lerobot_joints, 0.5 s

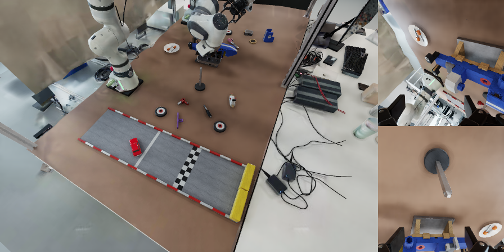R joints -1 13 17 -115 28 113 74, 481 -266 222, -32 41 -86, -92 -36 17, 88. L joints 4 17 -25 -116 -48 100 -92, 405 177 260, -54 -66 -52, 79 -18 -59, 87. Camera 846 -1128 869, -28 48 -83, 87 49 -2
{"right_j1.pos": -0.7, "right_j2.pos": 12.5, "right_j3.pos": 17.3, "right_j4.pos": -115.3, "right_j5.pos": 27.5, "right_j6.pos": 113.3, "right_j7.pos": 73.8, "right_grip.pos": 100, "left_j1.pos": 4.3, "left_j2.pos": 16.8, "left_j3.pos": -24.7, "left_j4.pos": -115.9, "left_j5.pos": -47.9, "left_j6.pos": 99.9, "left_j7.pos": -91.7, "left_grip.pos": 99}

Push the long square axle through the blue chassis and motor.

{"right_j1.pos": -7.1, "right_j2.pos": 15.4, "right_j3.pos": 14.7, "right_j4.pos": -118.0, "right_j5.pos": 33.0, "right_j6.pos": 112.0, "right_j7.pos": 55.9, "right_grip.pos": 100, "left_j1.pos": 9.4, "left_j2.pos": 20.3, "left_j3.pos": -24.8, "left_j4.pos": -116.7, "left_j5.pos": -54.0, "left_j6.pos": 90.2, "left_j7.pos": -84.3, "left_grip.pos": 100}
